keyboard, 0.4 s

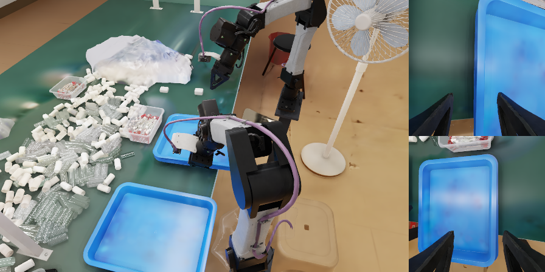R 36 541 803, -46 88 -16, 16 26 95, 54. L -33 652 544, -37 88 31, 14 -28 95, 48. Camera 750, 0 71 70, 100 0 0

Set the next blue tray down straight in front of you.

R> x1 L> a5 f25 w4
